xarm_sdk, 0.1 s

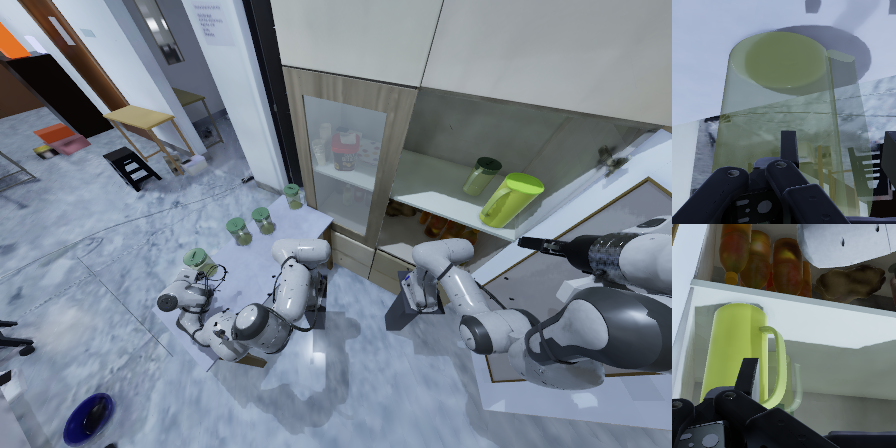R -164 -380 661, 62 -16 -76, 26 97 0, 89. L -17 904 111, 62 38 -69, -53 85 0, 52. Camera -454 136 1104, 63 2 -78, 2 -100 -1
right.set_servo_cartesian([-163.6, -379.7, 660.9, 179.9, 40.2, 165.1])
right.set_gripper_position(850)
left.set_servo_cartesian([-16.8, 903.7, 111.1, -179.7, 46.2, -148.1])
left.set_gripper_position(500)

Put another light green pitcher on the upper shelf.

right.set_servo_cartesian([-163.8, -379.7, 660.9, 180.0, 40.2, 165.2])
left.set_servo_cartesian([-17.0, 907.1, 107.4, -180.2, 46.0, -148.9])
left.set_gripper_position(116)
